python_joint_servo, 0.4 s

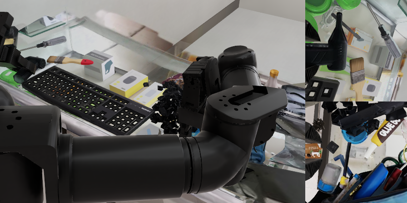R joints -86 -47 88 -74 -161 68 -73, 475 -256 12, 1 1 -100, 9 -100 0, 26. L joints 33 100 13 -119 124 7 42, 490 405 17, 64 11 -76, 28 -96 10, 39. Camera -152 -551 667, 67 45 -59, 56 -83 0
right.servo_j([-1.503, -0.816, 1.538, -1.289, -2.817, 1.188, -1.272])
right.gripper.move(0.026)
left.servo_j([0.583, 1.741, 0.235, -2.081, 2.161, 0.119, 0.728])
left.gripper.move(0.039)

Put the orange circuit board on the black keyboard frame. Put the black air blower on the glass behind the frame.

right.servo_j([-1.529, -0.823, 1.549, -1.300, -2.867, 1.188, -1.310])
right.gripper.move(0.000)
left.servo_j([0.529, 1.713, 0.240, -2.084, 2.170, 0.178, 0.755])
left.gripper.move(0.000)
